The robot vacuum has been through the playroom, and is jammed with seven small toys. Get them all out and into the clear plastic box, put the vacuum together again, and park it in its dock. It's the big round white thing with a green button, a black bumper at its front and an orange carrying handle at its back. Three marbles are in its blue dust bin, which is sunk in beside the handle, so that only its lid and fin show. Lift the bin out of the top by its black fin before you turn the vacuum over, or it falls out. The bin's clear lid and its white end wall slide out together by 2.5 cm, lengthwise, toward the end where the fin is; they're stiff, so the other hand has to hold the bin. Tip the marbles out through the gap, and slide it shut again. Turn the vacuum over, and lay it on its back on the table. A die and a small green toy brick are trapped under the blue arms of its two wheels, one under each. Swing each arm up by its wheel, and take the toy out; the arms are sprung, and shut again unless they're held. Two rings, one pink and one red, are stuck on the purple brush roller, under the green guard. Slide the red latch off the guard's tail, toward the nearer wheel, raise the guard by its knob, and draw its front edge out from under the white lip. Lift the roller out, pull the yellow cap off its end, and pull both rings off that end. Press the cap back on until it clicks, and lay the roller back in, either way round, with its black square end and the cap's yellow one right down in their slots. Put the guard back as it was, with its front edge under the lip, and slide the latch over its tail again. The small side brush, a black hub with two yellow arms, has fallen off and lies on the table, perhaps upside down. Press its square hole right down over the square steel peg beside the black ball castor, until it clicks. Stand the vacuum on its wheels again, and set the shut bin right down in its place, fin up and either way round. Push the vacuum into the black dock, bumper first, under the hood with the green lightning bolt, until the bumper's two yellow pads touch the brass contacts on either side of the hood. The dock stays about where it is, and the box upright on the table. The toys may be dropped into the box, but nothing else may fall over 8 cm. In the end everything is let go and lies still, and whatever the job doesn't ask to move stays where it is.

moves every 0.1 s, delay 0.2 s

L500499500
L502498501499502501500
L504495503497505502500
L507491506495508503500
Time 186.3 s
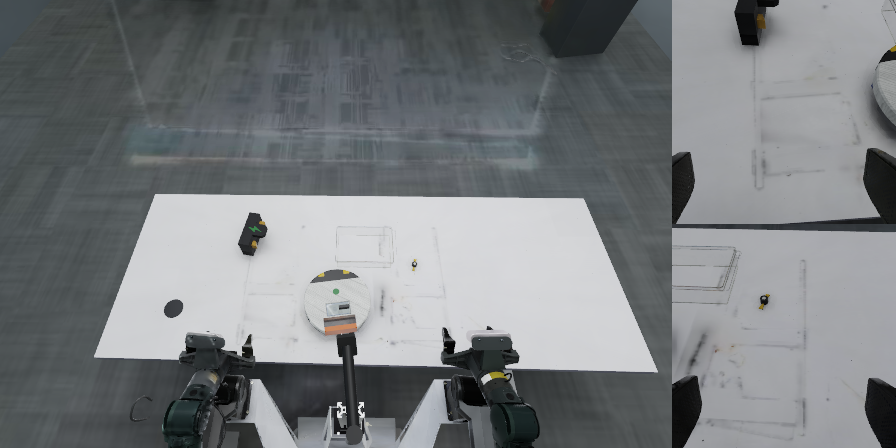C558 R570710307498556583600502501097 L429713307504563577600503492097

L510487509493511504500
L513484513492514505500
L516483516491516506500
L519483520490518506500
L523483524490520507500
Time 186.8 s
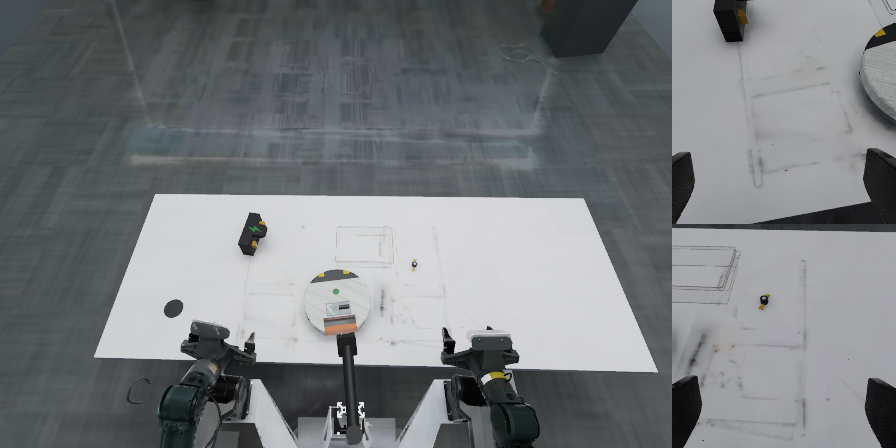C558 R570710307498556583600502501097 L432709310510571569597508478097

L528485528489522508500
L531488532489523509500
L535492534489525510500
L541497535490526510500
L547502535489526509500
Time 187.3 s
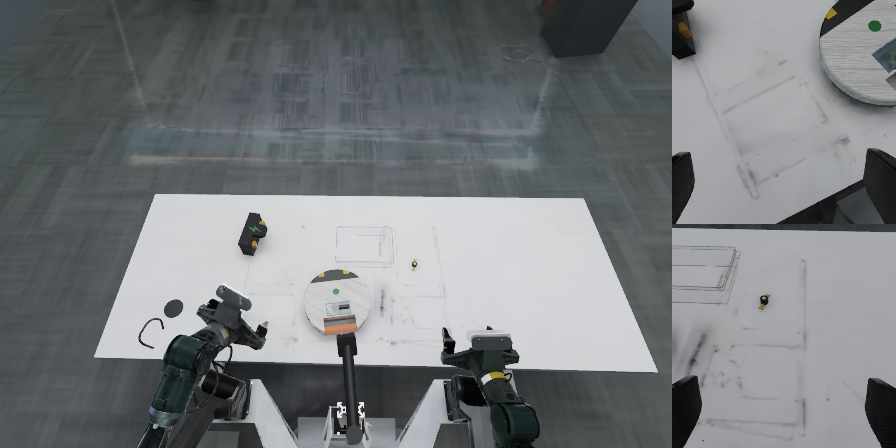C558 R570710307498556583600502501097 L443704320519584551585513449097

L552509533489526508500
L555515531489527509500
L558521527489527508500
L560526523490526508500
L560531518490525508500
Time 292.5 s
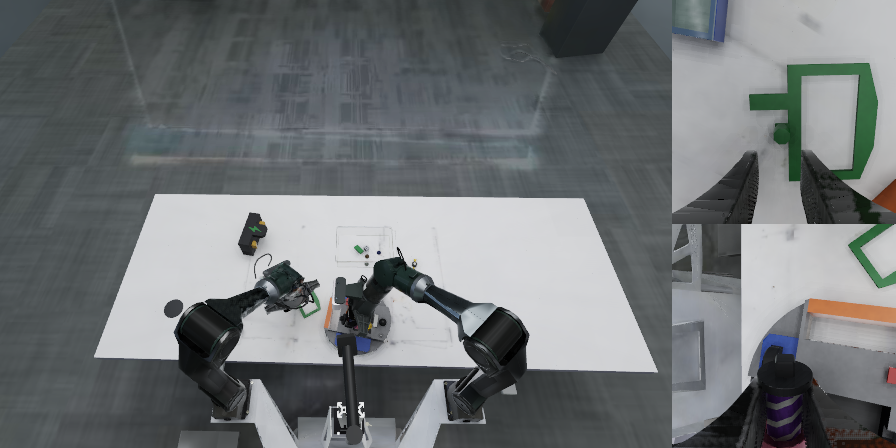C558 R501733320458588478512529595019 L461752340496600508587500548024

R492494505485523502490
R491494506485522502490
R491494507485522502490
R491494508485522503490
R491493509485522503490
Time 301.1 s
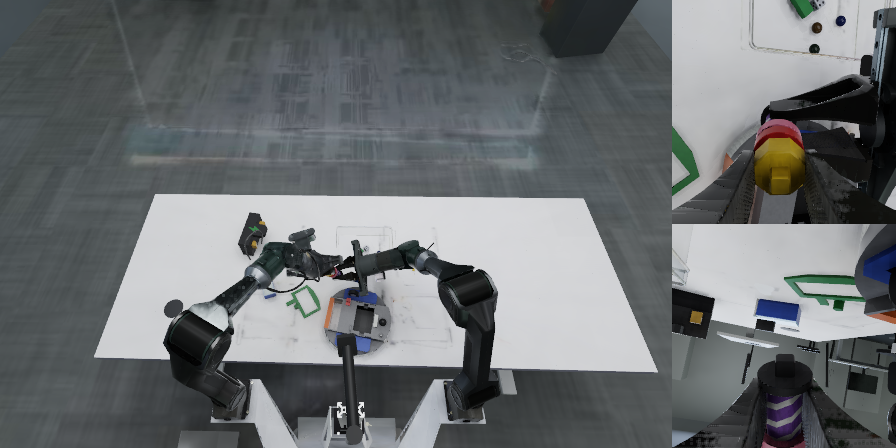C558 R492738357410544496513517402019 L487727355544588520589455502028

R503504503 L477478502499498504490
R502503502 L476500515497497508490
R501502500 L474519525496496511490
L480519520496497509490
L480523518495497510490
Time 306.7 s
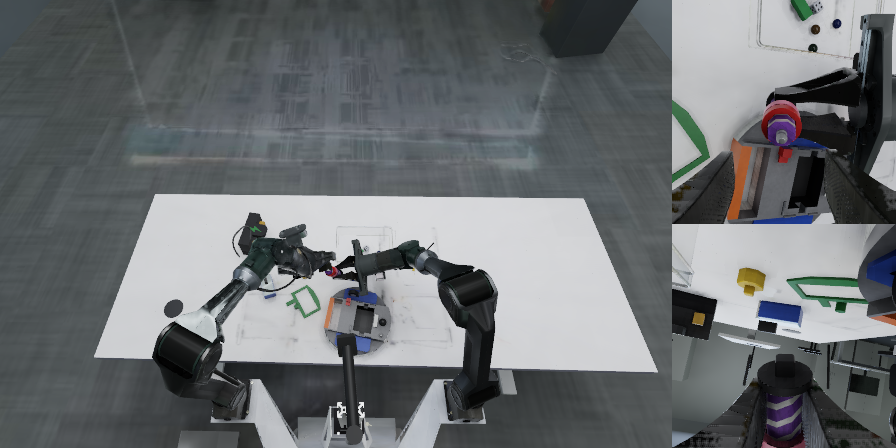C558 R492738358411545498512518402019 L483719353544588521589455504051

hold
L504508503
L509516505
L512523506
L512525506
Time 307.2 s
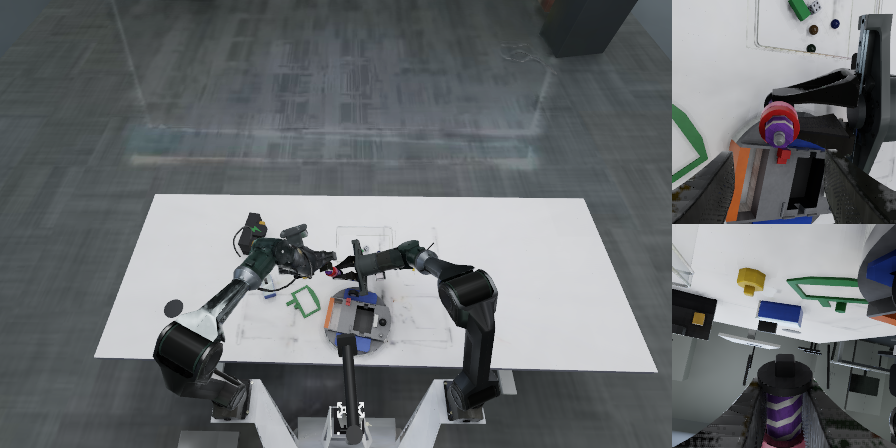C558 R492738358411545498512518402019 L485721354544587521589454503051

L512525507
L511524507501500500500
L509520506
L507515504
L504508502
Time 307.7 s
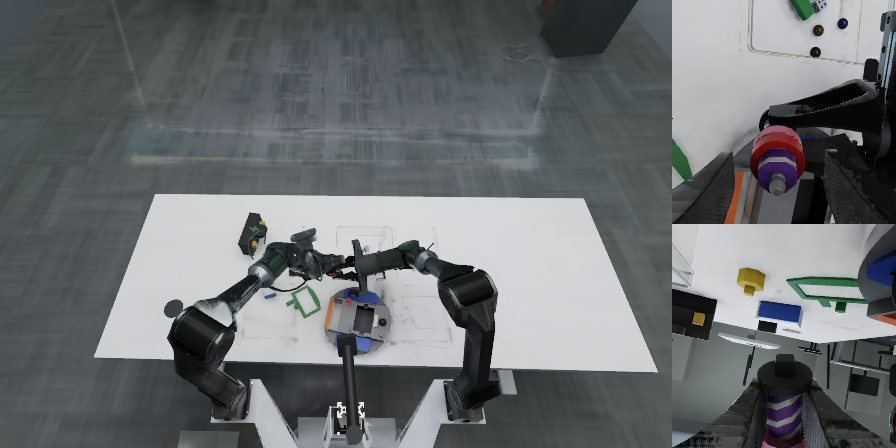C558 R492738358411545498512518402019 L490731357544587521589455503051

L501504500
hold
hold
hold
hold
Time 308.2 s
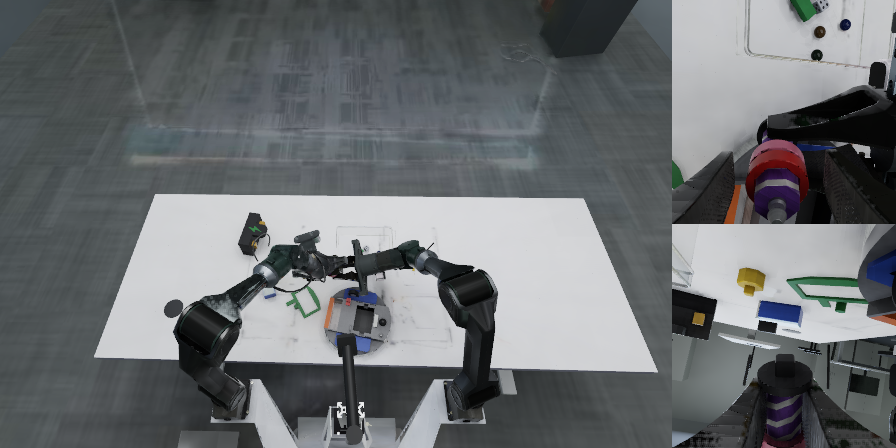C558 R492738358411545498512518402019 L491734357544587521589455503051

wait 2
L500499500500500500460
L500499500500500500460
L500499500500500500463
L500499500500500500471
L500499500500500500471
L500499500500500500471
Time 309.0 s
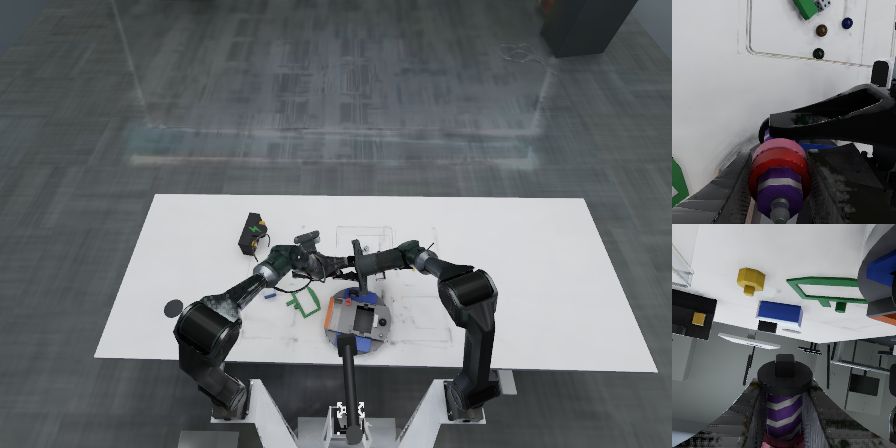C558 R492738358411545497512517402019 L490734357544587521589455503030

L497494499
L494488498
L491484496
L490481495
L490479495
L490479495
L486472493
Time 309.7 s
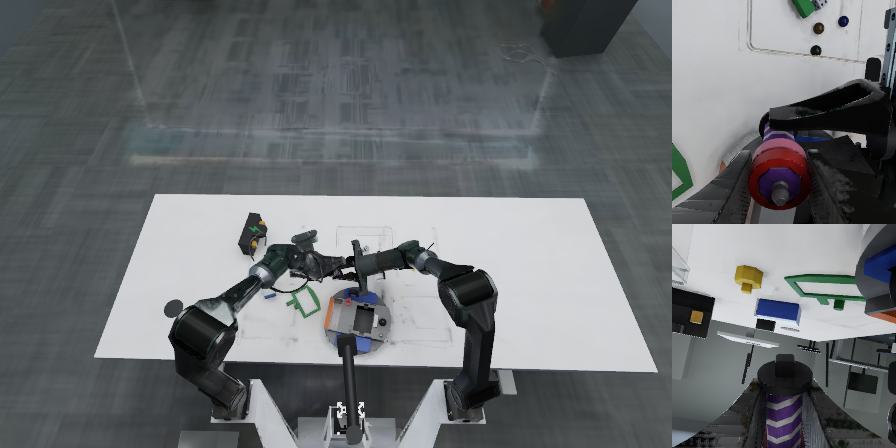C558 R492738358410544497512517402019 L489730356544587521589454502030

L482464492
L486471494
L491482498
L495491501
L496494502
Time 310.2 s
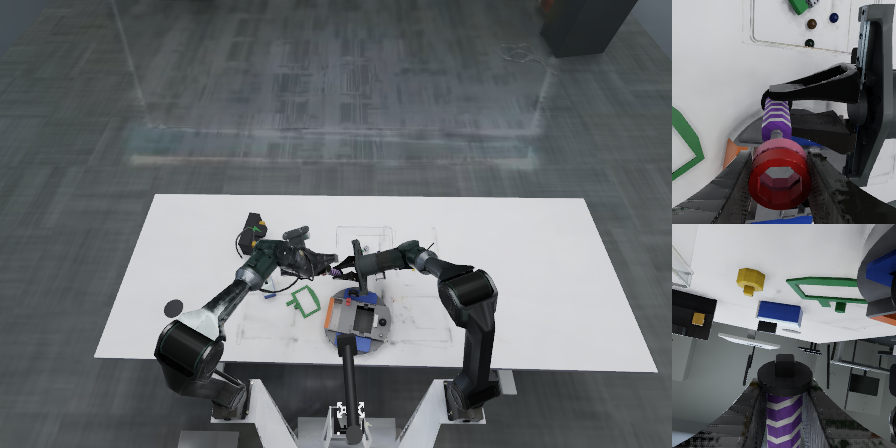C558 R492739358411545498512517402019 L485721353545587520589454502030

L496494503
L497495502
L498497501
hold
hold
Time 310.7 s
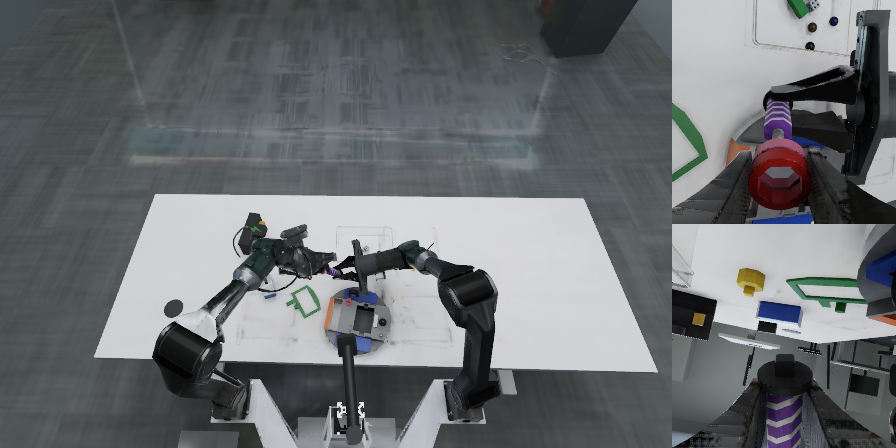C558 R492739358411545498512517402019 L484719353544587521589454502030

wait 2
L505497514499496500490
L511493528498491500490
L515493538496488499490
L517506538494488500490
L518517536492489501490
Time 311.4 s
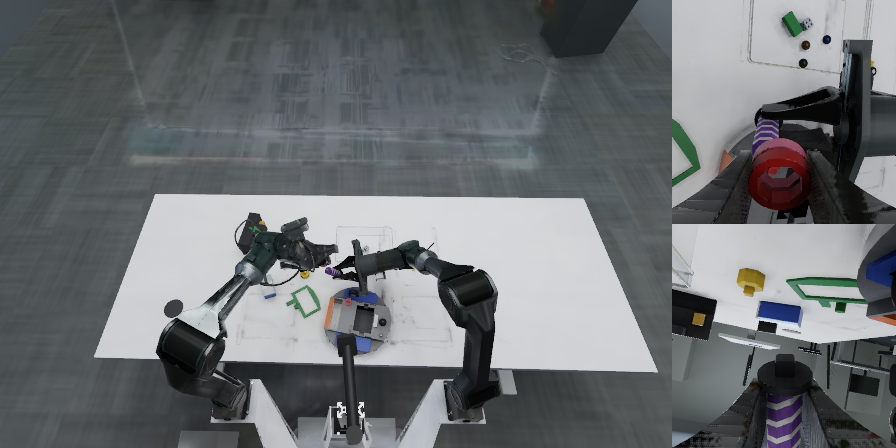C558 R492739358411545498512517402019 L486715361543587524588454509030

L519524535491490502490
L514520522493494502490
L514523520494495502490
L516527521494494502490
L519533525493493502490
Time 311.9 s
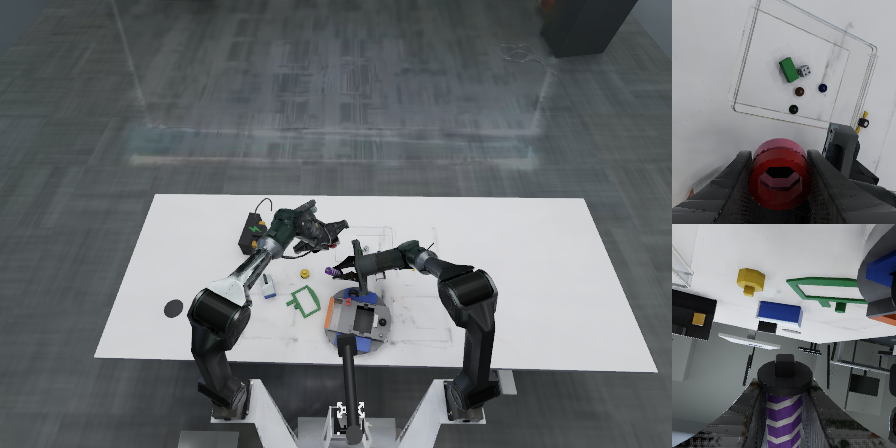C558 R492739358411545498512517402019 L492721374539589523586456525030

L515528517494495502490
L514530515494496502490
L516532517494496502490
L518537520494495502490
L514531513495496502490
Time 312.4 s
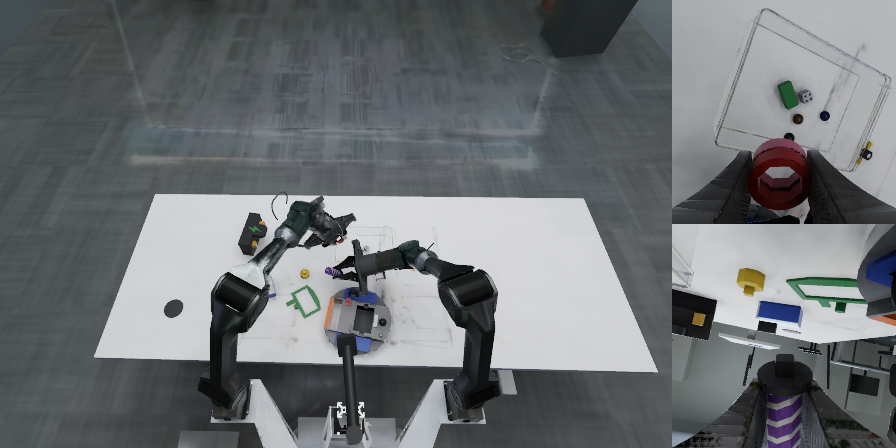C558 R492739358411545498512517402019 L497730384535591520584460535030

L513533511495496502490
L515535513496496502490
L517540517496496502490
L514533510496497502490
L508521503497499501490
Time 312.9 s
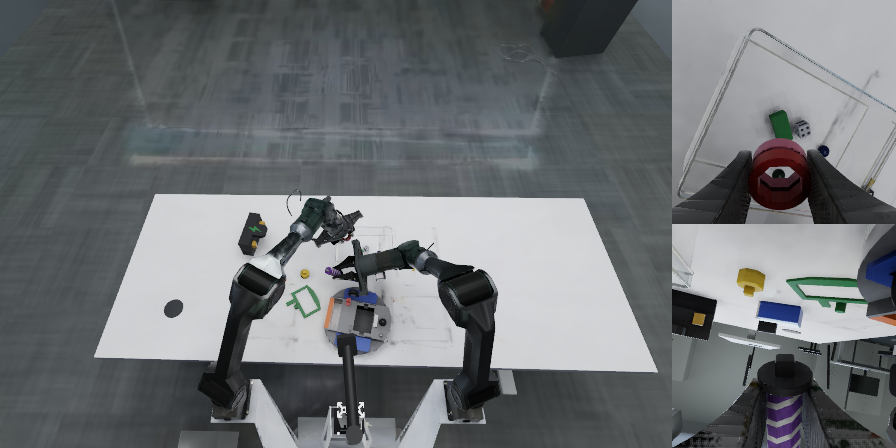C558 R492739358411545498512517402019 L503743392532593519582463544030

L505510498
L504505497
L504505497
L504505497499501501517
L503505497499501501517
L502505497499501501515
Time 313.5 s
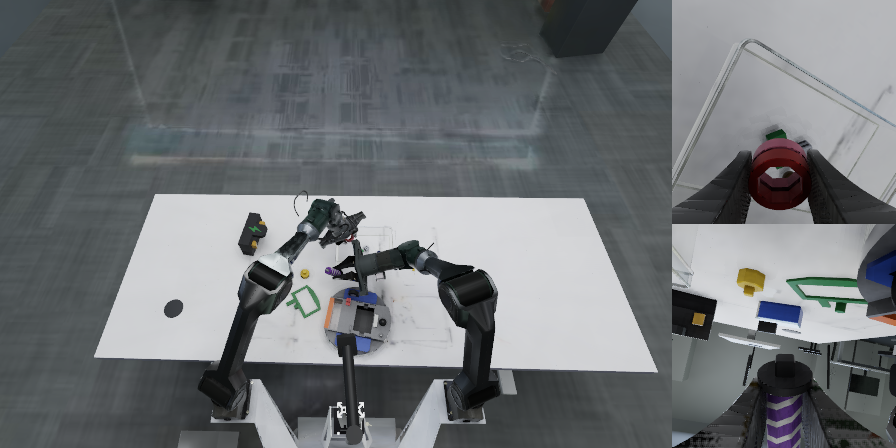C558 R492739358411545498512517402019 L504747393531594517582465545031

L501503498
hold
hold
hold
L486491495501504503500
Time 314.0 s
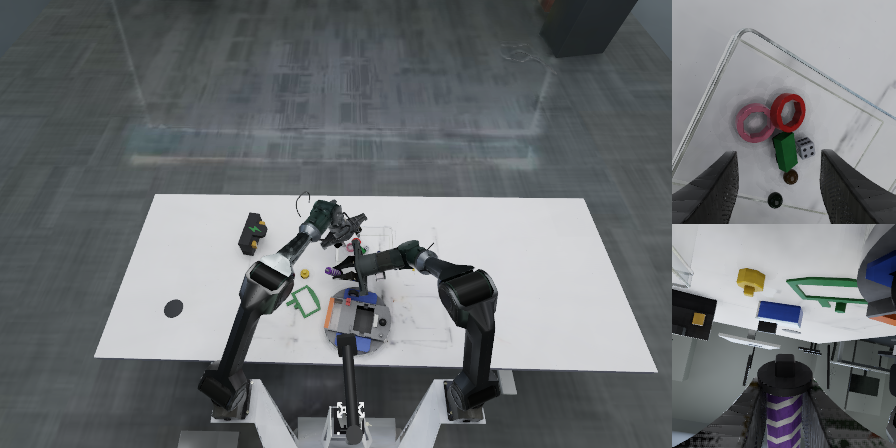C558 R492739358411545498512517402019 L505748392530594516582466545046

L473483490501507507500
L462486484501511510500
L456490482501513511500
L460496485501511510500
L461502483500511510500
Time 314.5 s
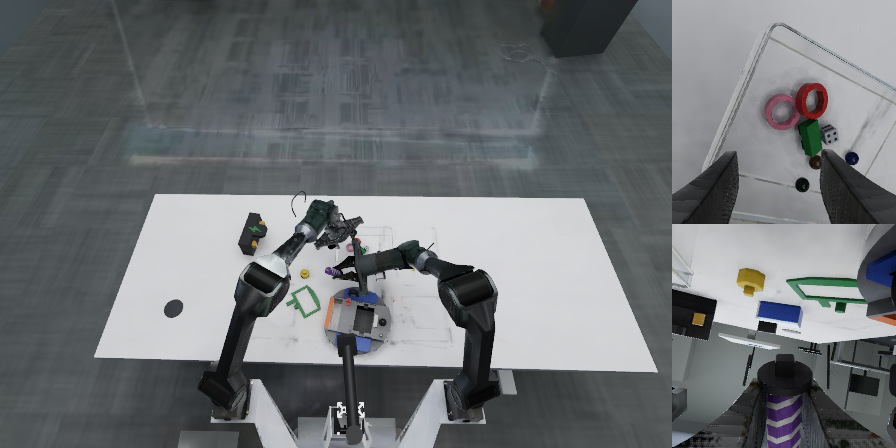C558 R492739358411545498512517402019 L497745387524596514589473537046

L461504481499512510500
L464504482499511509500
L464506482499512508500
L465507481498511508500
L467507481498511507500
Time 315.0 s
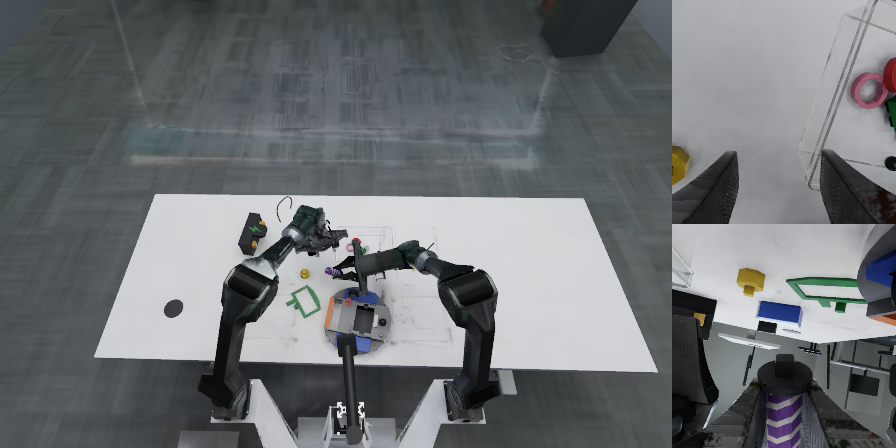C558 R492739358411545497512517402019 L482747379512599508596486522046

L476504488499508505500
L481503490500507504500
L483503491500506503500
L483504491499505503500
L484503492499504503500
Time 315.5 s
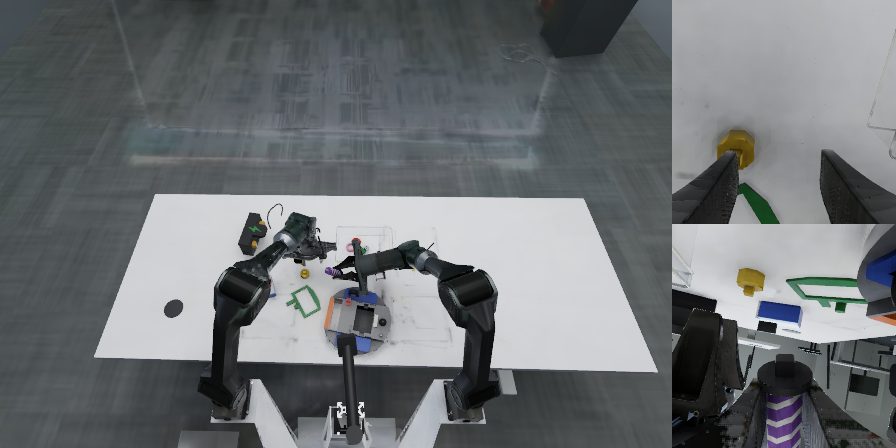C558 R492739358411545497512517402019 L473750373505600503599495511046

L487502494499503502500
L489501495500503502500
L489501495500503501500
L489501495500503501500
L489501496500503501500
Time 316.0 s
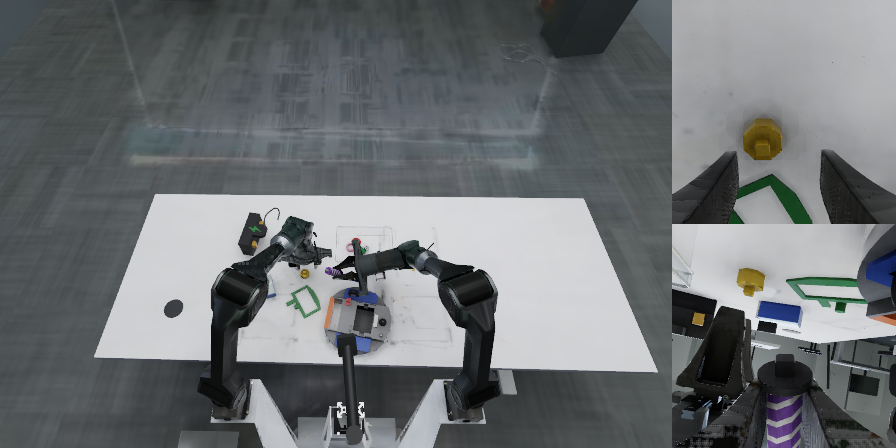C558 R492739358411545497512517402019 L469752370501600500600499506046

L491501497
L493500499
L495499500
L496498501
L496497501
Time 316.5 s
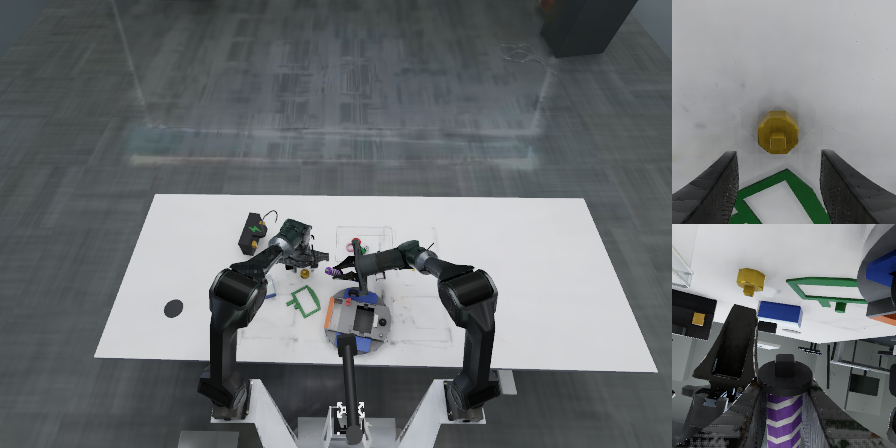C558 R492739358411545497512517402019 L467753368500600499600500503046

L496497501
L496498501
L497498501
L498499501
hold
hold
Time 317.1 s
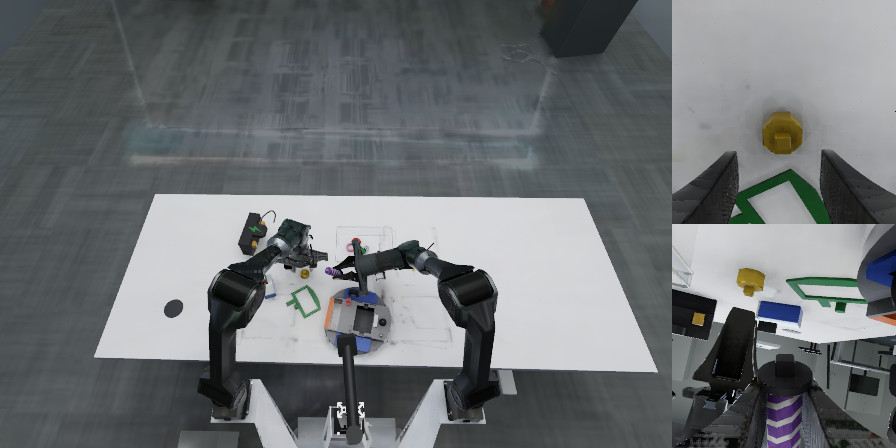C558 R492739358411545497512517402019 L466753369501600500600499503046

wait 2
L502510499499503501500
L504520499499506501500
L504526499499505501500
L503530498498503501500
L503526497
L504521497
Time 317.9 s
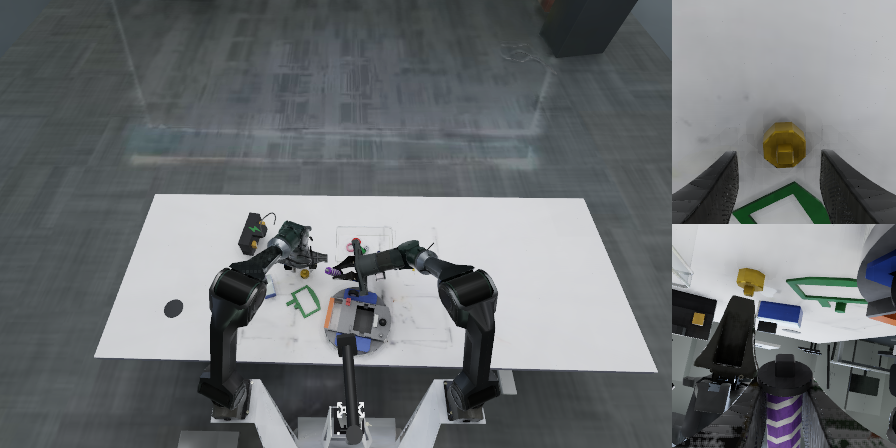C558 R492739358411545497512517402019 L466758370500600500600500500046

L504514497
L503509497
L503507497
L503506496
L503506496
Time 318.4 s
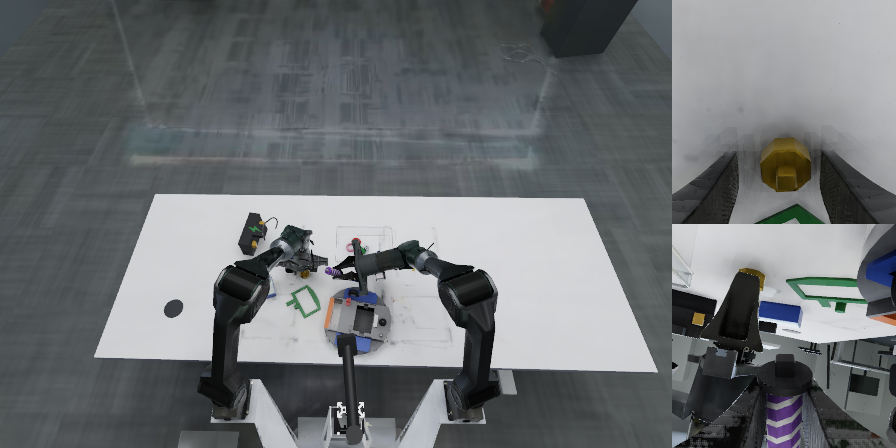C558 R492739358411545497512517402019 L466761370500600500600500500046

L503506496
L502505497
L501503498
L501502499500500500460
L501501500500500499460
L501500500500500499468
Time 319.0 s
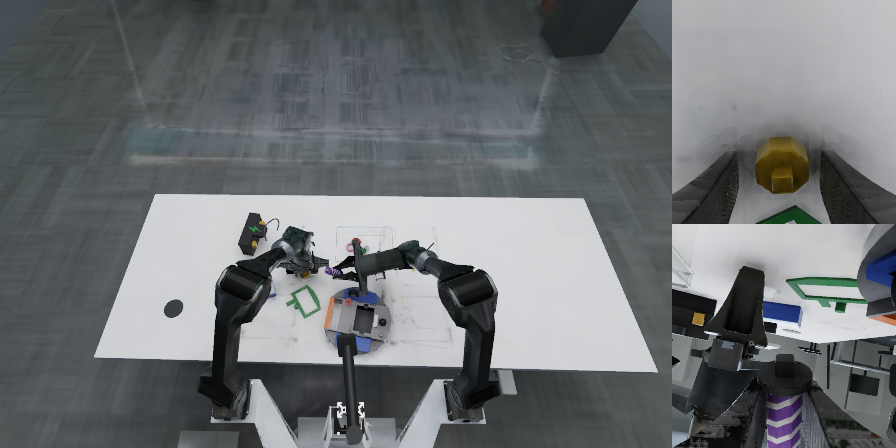C558 R492739358411545497512517402019 L467763369500600499600500499033

L500500500500500500473
L499500500500500500473
L500500500500500500473
L499485500
L498469500
L498471500
L500476502
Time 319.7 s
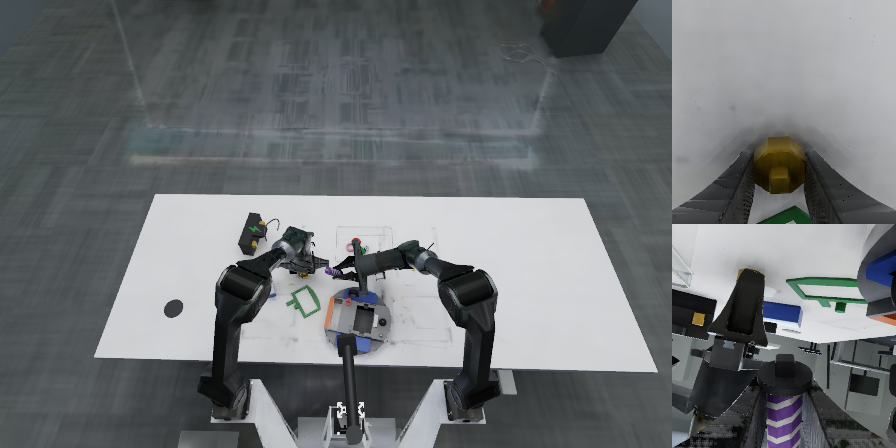C558 R492739358411545497512517402019 L467762368499600499600501498028

L500486503
L500490503
L500491503
L500491503
L500492503
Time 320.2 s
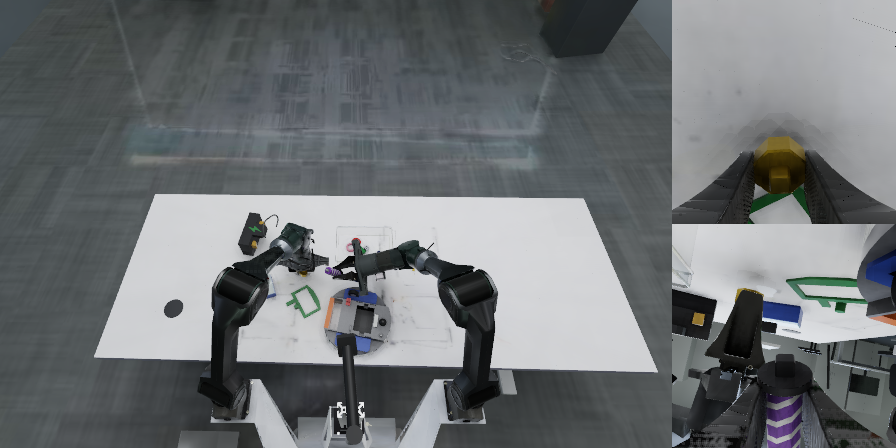C558 R492739358411545497512517402019 L467758368500600498600500498028

L500495503
L499498501
L499499501
hold
hold
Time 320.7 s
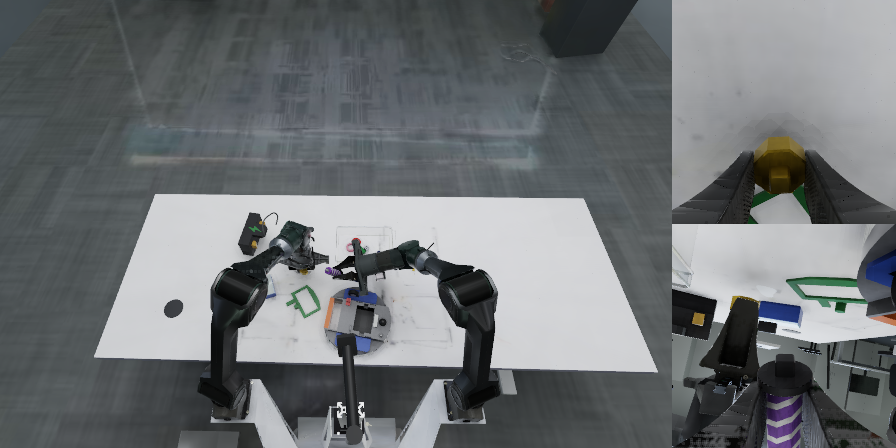C558 R492739358411545497512517402020 L467755369500600499600500498028

L502482500503496495490
L504463500506492489490
L508449495508491485490
L512445489508492483490
L516448481507494483490
L518450476506496483490
L520453471506498483490
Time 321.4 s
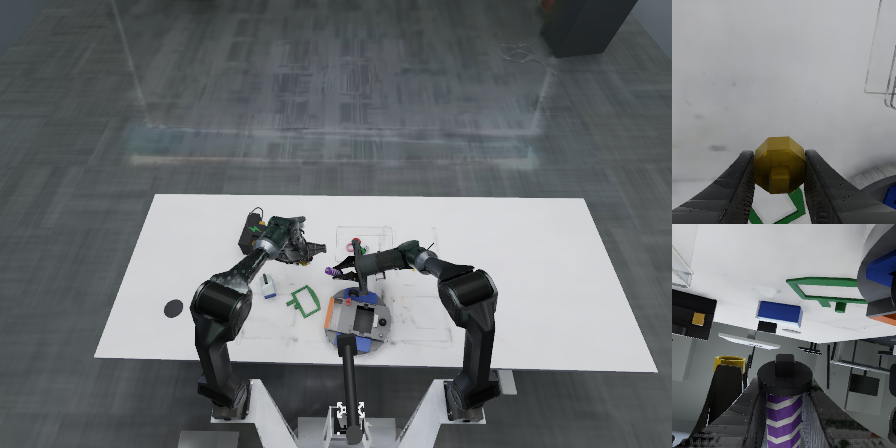C558 R492739358411545497512517402019 L470735368517598512598482506028

L522455467505499483490
L525460465505501484490
L527463464505503485490
L523482475503503490490
L517497487501502494490
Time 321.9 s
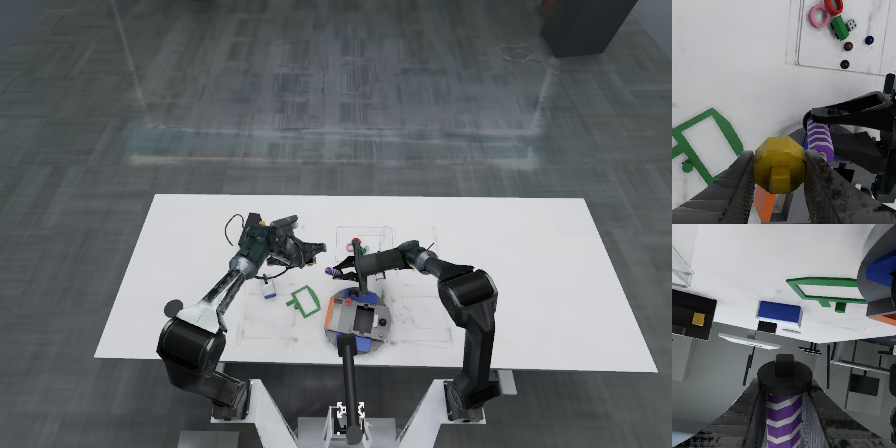C558 R492739358411545497512517402019 L476715356538590521592460505028

L511508496500500497490
L509511500
L509512501
L509511501
L508510500
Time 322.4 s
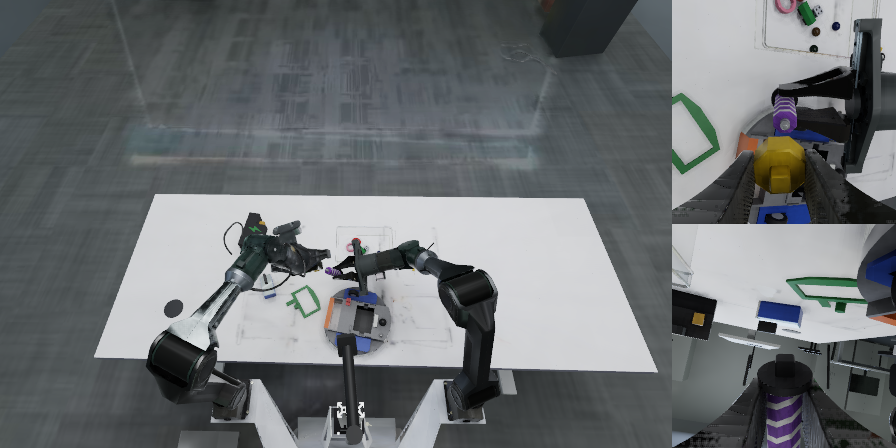C558 R492739358411545497512517402020 L480714353542588522590456503028

L506509500
L505509499
L505509499
L505508499
L504506500
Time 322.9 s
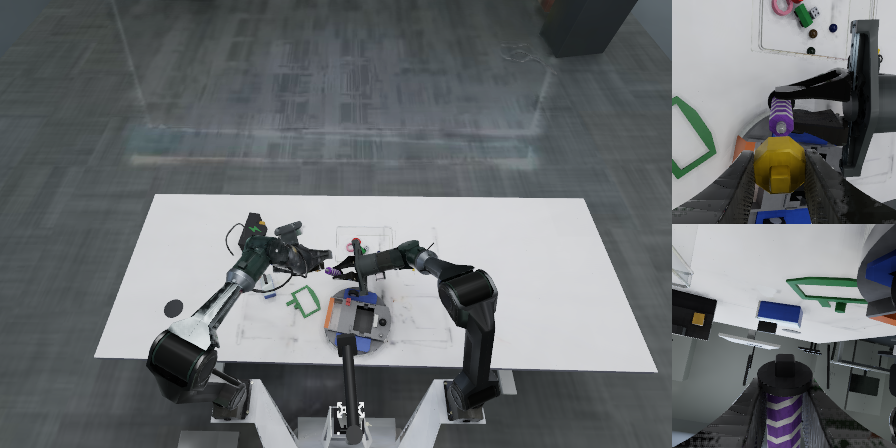C558 R492739358411545497512517402020 L481715353543588522590456503028

L503504500
L501502500
hold
hold
hold
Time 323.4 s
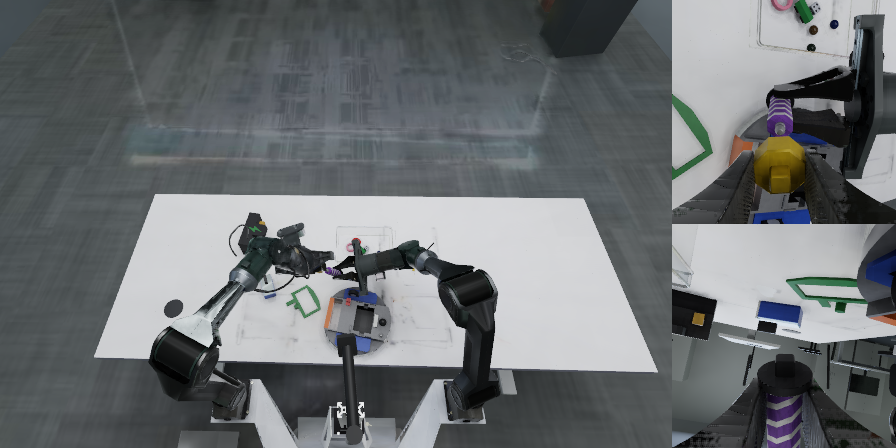C558 R492739358411545497512517402020 L482717353543588521589455503028

hold
L504508503501503500490
L508517506502505500490
L511522507502505501490
L511522506501503501490
L508514504
L504507503
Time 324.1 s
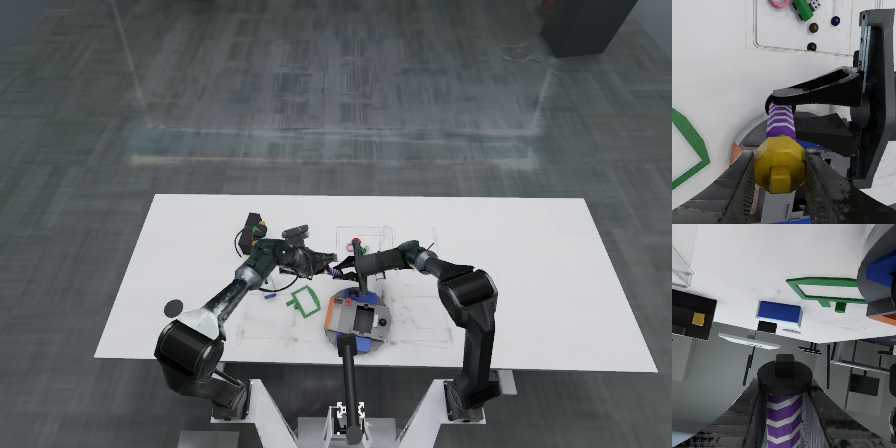C558 R492739358411545497512517402020 L485723354543588520590456500028

L501502502
L500500501
hold
L501501500
L501503501
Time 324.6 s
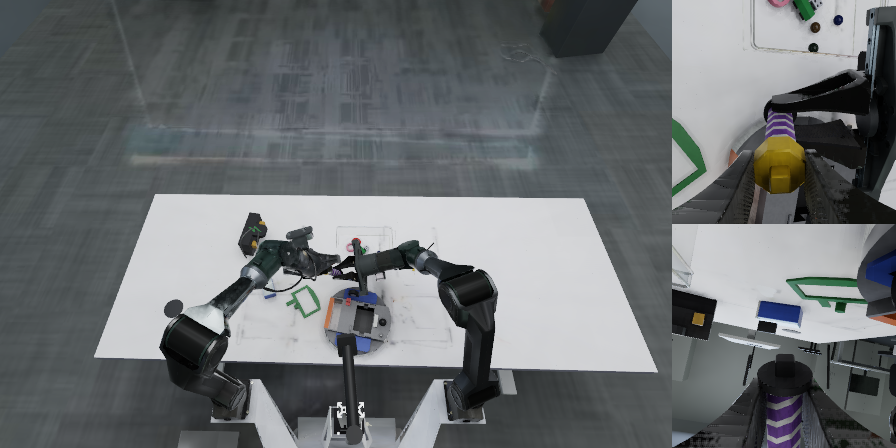C558 R492739358411545497512517402020 L486725355544588520590456499028

L502504501
L502505501
L503505501
L503504501
L503506501
L503507502
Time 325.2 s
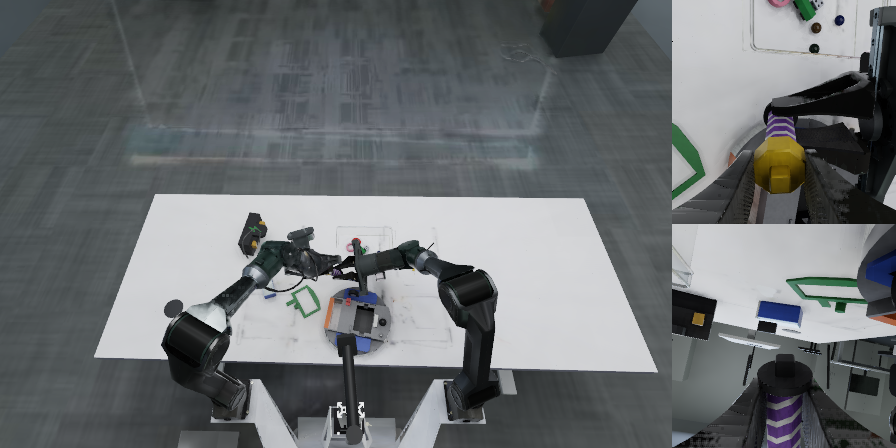C558 R492739358411545497512517402020 L487726355543588520590456499028

L503507502
L503507502
L504509502
R499498499 L504509501
R499498498 L502507500
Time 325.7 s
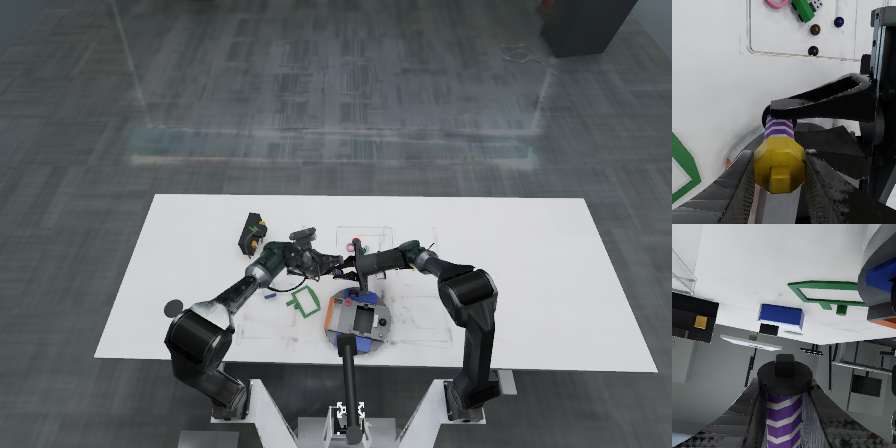C558 R493739359411545498511517402020 L488728356544587521589455499028

R499497498 L501504499
R498497498 L501504499
R499497498 L501504499
R499497498 L501504499
R499498498 L501504499
R498497499 L501503499
R498497499 L500502500
R498497499 L500502500
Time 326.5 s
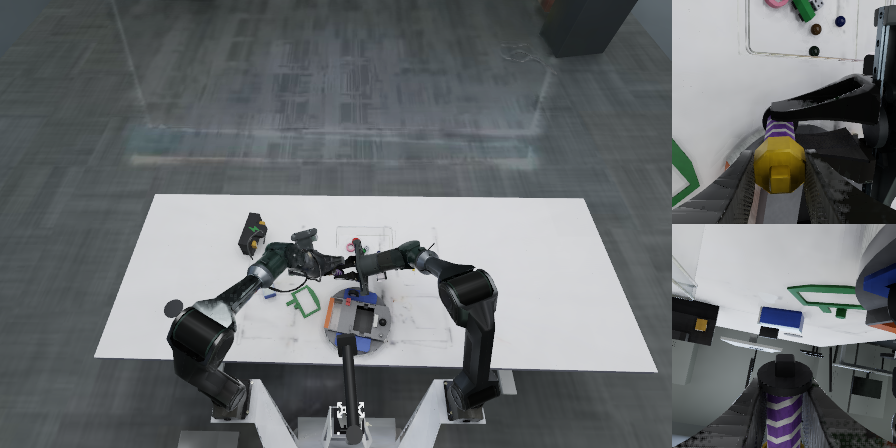C558 R493740359411546498511517402020 L489729356544587521590456499028

R498497499
R498497499
R498497499
R498497499
R498497499
R499497499
R499497499 L498498499
R499497499 L497495498
R499498499 L497495498500500500517
R499498499 L497496498500500500517
R499498499 L497496498500500500515
R504506505501502497490 L497494499
R507513509501504495490 L498492500
R507513509501504495490 L498492501
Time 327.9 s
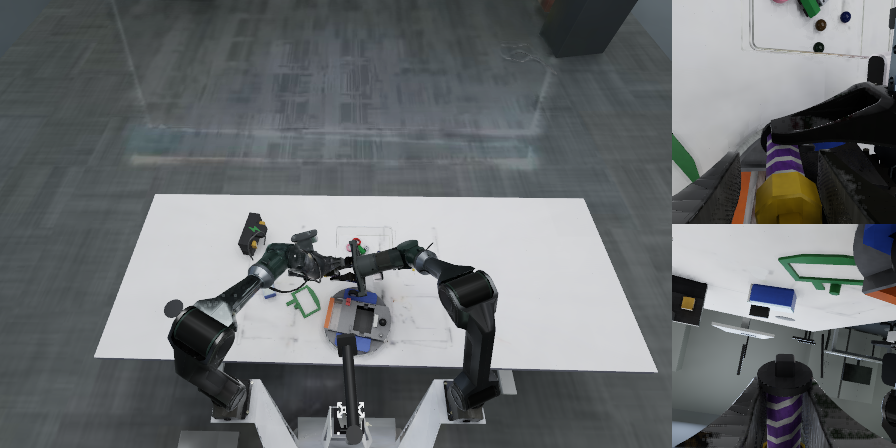C558 R490735356409541494514517403020 L488731356543588520590456499044

R507511507500503496490 L498492501
R505509504500502497490 L492479497
R503506501 L487467493
R502505499 L481459492
R502497487503493497490 L485469496
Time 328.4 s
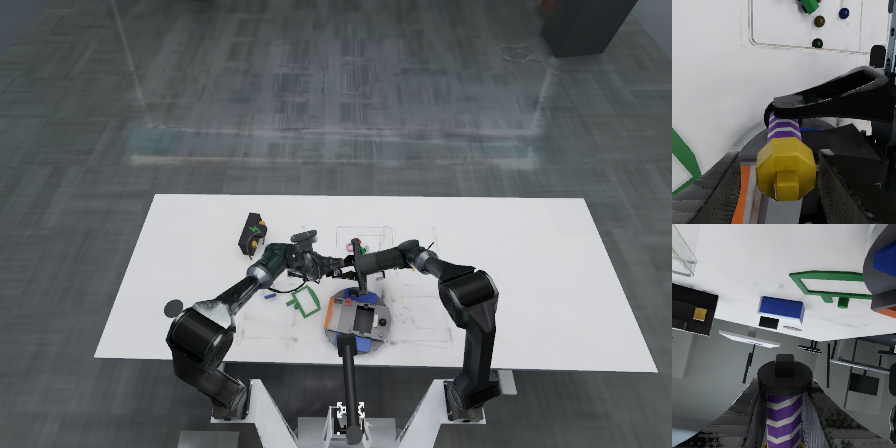C558 R492737358411545498511519402020 L487727354544588519590455498044

R502489476507487495490 L490483500
R503485470509484493490 L484500493499492504500
R503482467510482492490 L475509486497486506500
R501486473507486494490 L476510486497486506500
R503489475507486494490 L475516487496486508493
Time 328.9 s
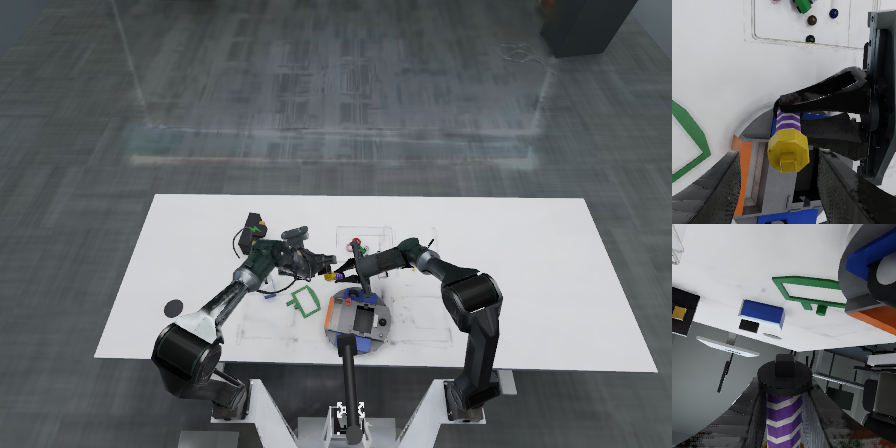C558 R494736352416553491526525407020 L481721350541589520590457504044

R504490476508486493490 L476522487495485509493
R503490480507488494490 L480519489496487508495
R504491480507488493490 L480523490496487509495
R506492480508487492490 L480527491496486510495
R505493483507489494490 L483524493496488509500
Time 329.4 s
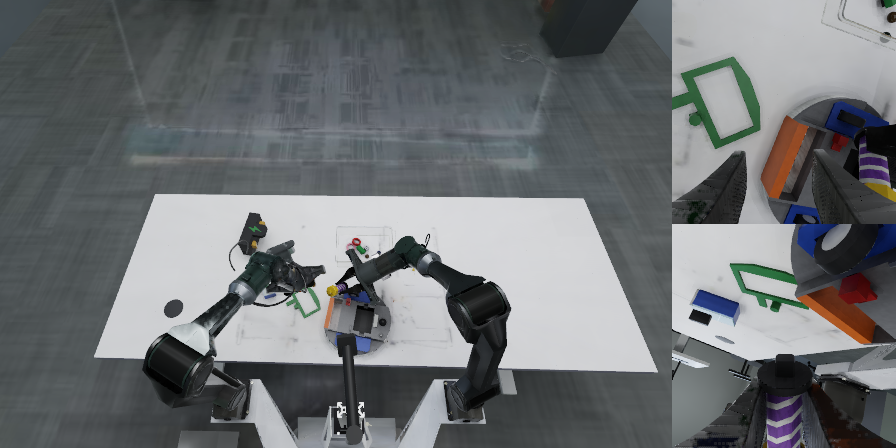C558 R496734344424563482544529415020 L472729344527595518592469523035

R506494483507488493490 L483529494495488510500
R508495483508487492490 L483535494494488512500
R507495485507489493490 L485533495495490511500
R508496486507489492490 L487536497494491512492
R508497488508489491490 L489539500494491513492
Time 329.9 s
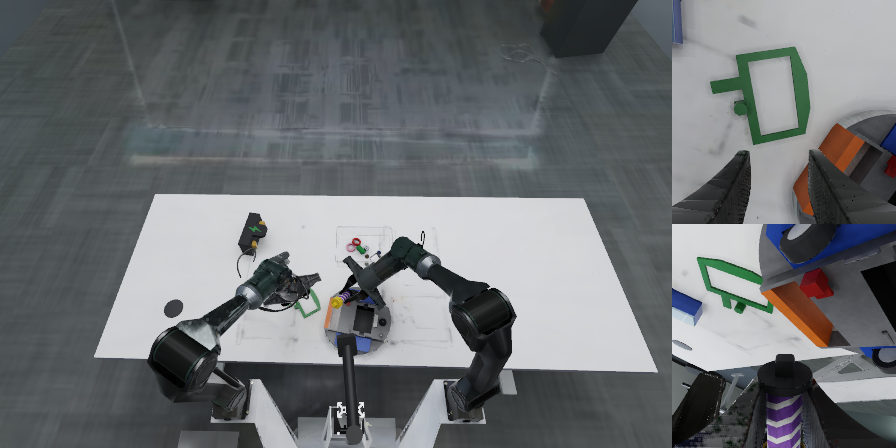C558 R500734337436573477561530426020 L465740340510598514590485540032

R508498489507489492490 L491538501494492513500
R510499489508488490490 L494525502497494509500
R512500489509486489490 L497511503500497504500
R514502491511485487490 L500503504
R515503493511485486490 L501501504
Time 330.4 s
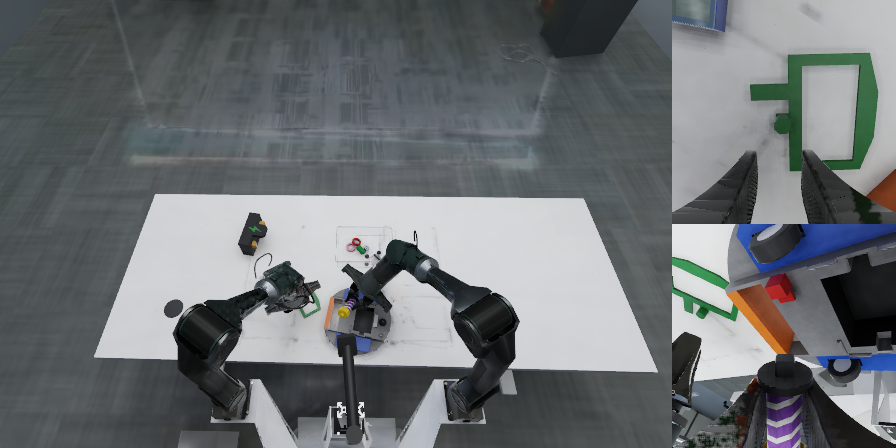C558 R504736333451583475575526440020 L462752339496600507587500549025

R514504496511485485490 L500501503
R513505498511485485490 L500502503
R512506500511485485490 L500501503
R512507501511486485490 L500501502
R510511503510486484490
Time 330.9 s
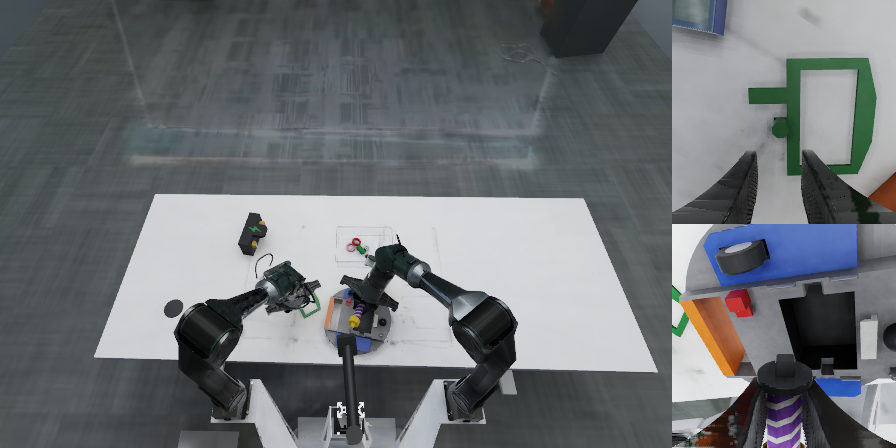C558 R510739331475594479591516461020 L462752340496600508587500549025

R508513503509486485490
R505511503506490489490
R502509502504494493490
R500507501502497497490
R498507501
